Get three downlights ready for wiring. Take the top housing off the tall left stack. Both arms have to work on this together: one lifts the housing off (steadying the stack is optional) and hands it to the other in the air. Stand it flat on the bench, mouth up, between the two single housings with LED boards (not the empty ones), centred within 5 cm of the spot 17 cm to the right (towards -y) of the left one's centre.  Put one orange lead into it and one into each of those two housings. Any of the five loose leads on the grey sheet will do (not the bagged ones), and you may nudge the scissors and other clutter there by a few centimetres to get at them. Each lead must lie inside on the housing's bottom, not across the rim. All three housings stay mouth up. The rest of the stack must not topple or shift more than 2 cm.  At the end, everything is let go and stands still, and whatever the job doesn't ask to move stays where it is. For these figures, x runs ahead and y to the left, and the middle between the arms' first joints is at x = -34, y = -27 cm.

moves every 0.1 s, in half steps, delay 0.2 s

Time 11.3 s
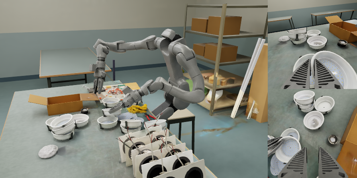C521 R429667676492591460428522566040e472606773 L455687631416553489492508599012e605648614

L499502496498500499489
L499502496
L499502496
L501502496
L501502496
L501502496
L501502496
L501502496
L501502496
L501502496
L501502496
L501502496
L501502496
L501502496
R501500498 L501490498
L500478500
R501500496503498499500 L498460506
R500502494503498497500e489464494 L493444514505498504490
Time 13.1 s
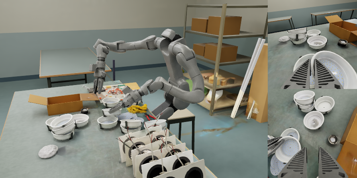C521 R429667675492591460428522566040e472605773 L455686631416553488492509599012e604648614

R503502491504498495500e487456493 L483444524511494506490
R487482489503500499500 L479452531517492506490
R495488485 L469470540525488509490e465530541
R507498487503498497500 L465484539526486509490e472524539
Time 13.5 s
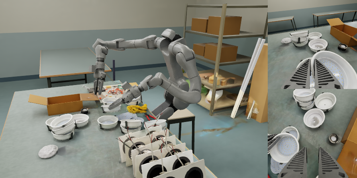C521 R429668675495593463428522566040e470601771 L454678632416553487488506599012e600652618

R507502492e493468491 L474492527519490507490
R503500492503498497500e493464495 L479496524515492505490
R493486491 L479500524515492505490
R496492494 L481498517513492505490
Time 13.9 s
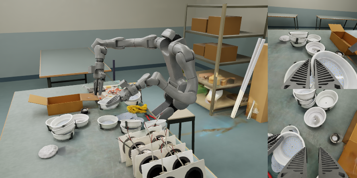C521 R430669673497594466428522565040e469597768 L449676638415552487480492598012e595657625

R501500498 L485496512511494504490
R503502497 L488496511509496505490
R503504499e497474501 L488496509507496505490
R503502499501498498500e496470501 L490500511508496503490
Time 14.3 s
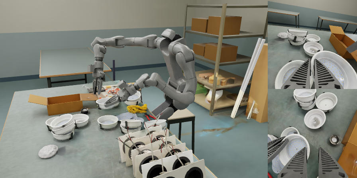C521 R429667672497594465427522565040e468594767 L446677641415551487475484596012e593659630

R489484494 L490500511508496503490
R498502499 L490496509507496505490
R502506501 L491496507505498504490
R502504501e498478499 L496496505
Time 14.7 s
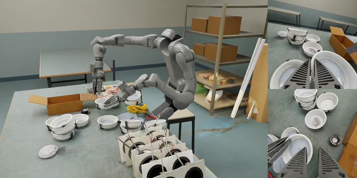C521 R429667672498594465427522565040e468591767 L444678642415550486473480594012e593660632

Re498478499 L496494505e499504515
R495492496 L496492505e499504515
L500494506
R504502499 L500494506
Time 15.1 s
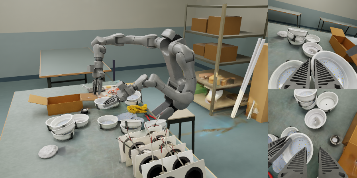C521 R429667672498594466427522565040e468589768 L443679642415550486473479594012e593660634

L498494506
L498494506
L499496504
L499496504
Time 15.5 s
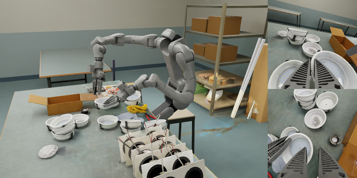C521 R429667672498594466427522565040e468589768 L443678643414550486473479594012e593660634

hold
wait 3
R501512498
R503522497
R505534498
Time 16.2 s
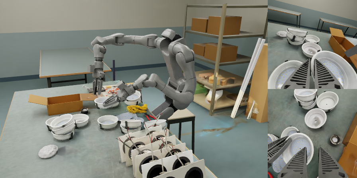C521 R429667672498594466427522565040e468589768 L443678643414550487473478594012e593660634

R506536496498500499500
R503532497
R500524500e501498509
R500520500e501494509
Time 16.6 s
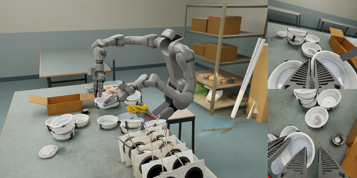C521 R430673670499594465427523564040e468591768 L443678643414550487473478594012e593660634

R495508496
R496510499
R497514501
R499512502
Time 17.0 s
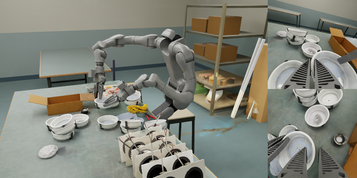C521 R431676670499593464427524564040e468592769 L443678643414550487473478594012e593660634

R499512502
R500514500
R502514501e500498506
R501510503499500502460e500494506
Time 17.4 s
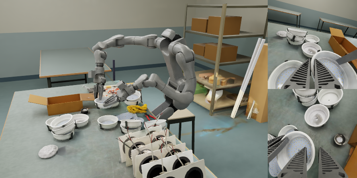C521 R431678670499593464427524564040e468592769 L443678643414550487473478594012e593660634

R496498501499500504460
R492498504499500502482
R501498498500500500492
R501498498500500500492
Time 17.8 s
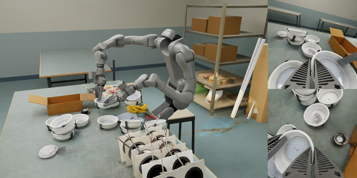C521 R431680670498593464427523564008e468592770 L443678643414549487473478594012e593660634

R500498500500500500492
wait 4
L500502500500500500525
L500502500500500500525
L501502498500500500520
hold
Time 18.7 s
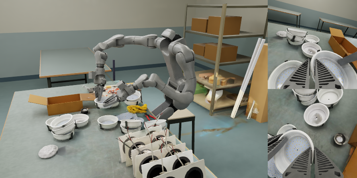C521 R431679670498593464427523564008e468592770 L443678643414550487473478594024e593660634

hold
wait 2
R500508500 L511488500
R500514500 L521476501
R499526502 L540466499500498500500
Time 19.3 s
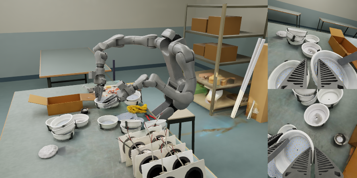C521 R431679670498593464427523564008e468592770 L444677643414549487473478594035e594660635

R499534504500504500492 L554462491501496503500
R501534509500510500492 L562468486501496503500
R501534515503514499492 L566478481501496503500
R504530514501514498492 L562484481501496503500
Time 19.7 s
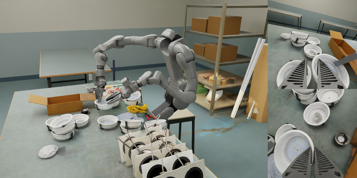C521 R431683670497593464428523566008e469594771 L452670641413548485471477593035e600660636

R503524516500518500492 L560490479501496504500
R505522521501522498492 L562494473502494507500
R505522523501524498492 L566496464500494506500
R502518518500514500492 L543500479
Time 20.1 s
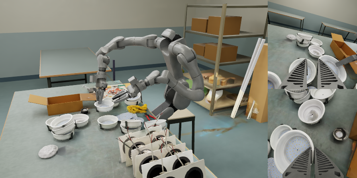C521 R432687672494593464436524573008e470597775 L463666636412545482469475592035e615655637

R504516518500514500492 L543502481499496502500e559466512
R503518522501522498492 L554494468501494504500e579450517
R507522524501526498492 L566496464502492505500
R504516518503516499492 L543500481
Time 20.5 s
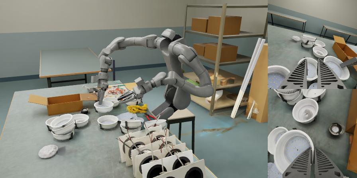C521 R433689675489593464446525581008e472599780 L473665630411541480467474591035e630647637

R507516517501516498492 L545502482499496502500
R505518521501522498492 L554492466498494506500
R508520526501526498492 L566496464501492504500
R504516518501516498492 L543502479
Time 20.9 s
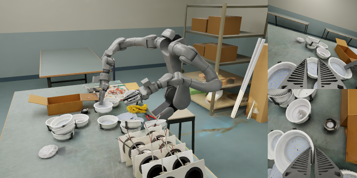C521 R434691677485593466458525587008e474601784 L483664624411538476464472589035e644636641

R506518519501518498492e504488514 L541500480501496503500
R505520521501522498492e504486514 L543492473501496504500e540438512
R497504514499520502492 L546502472499494502500e536440513
R498504512499512502492 L527506490
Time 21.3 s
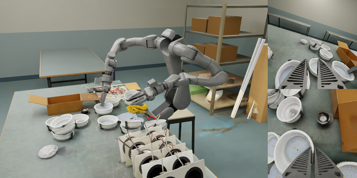C521 R436695681483593469471526592008e475601787 L492662618410535473462471588035e654624645

R504518512501512498492 L523502489499498502500
R503524516503514499492e499492502 L524498485
R507526515503512499492e497486501 L525502483500496500500
R496502499499506502492 L514502490
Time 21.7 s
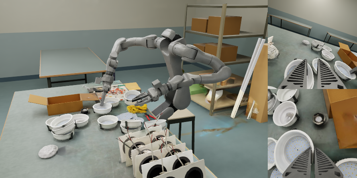C521 R436697683479593470481526595008e476601789 L497662615410533472461470587035e659616647

R496504499 L505500498
R501514503 Le500494487
R501516503500502500492e495486496 Le501494485
R499516504e493482495
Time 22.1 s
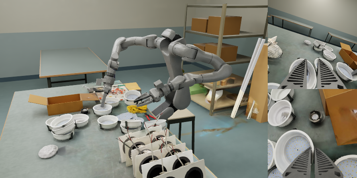C521 R436699684478593471485526595008e476599789 L500662614411534470460470587035e660613648

R491498497
R494504500
R497512503
R497514503e494486494
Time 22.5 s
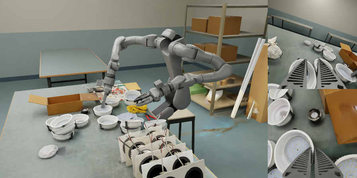C521 R436701684478593471485526595008e475597788 L500662614410533470460470587035e660613647

R499510504500502500523e496486494
R491494497499502502523 Le500496487
R496498501500500500518 Le500496487
hold
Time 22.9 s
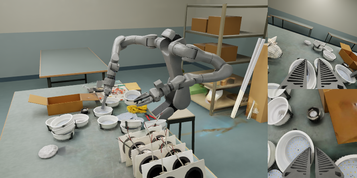C521 R436703684478593471486526595020e475596788 L500662614411534470460470586035e660613647

hold
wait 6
R502488501
R504474501
R507454509
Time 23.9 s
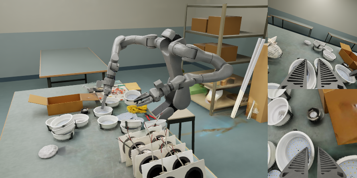C521 R436703684478593471486526595029e475595788 L500662614411534470460470586035e660612645

R507440515502498501500
R513442536504494499493e509454529
R517448553506492496494e516450538
R515458558506490496500
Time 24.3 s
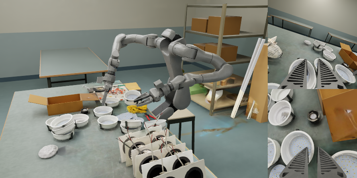C521 R439695688479594472485525596028e476591791 L500662614411534470460470586035e660612645

R518476564508488496500
R521490567508488494500
R519494566508488494500
R520496571510488495500
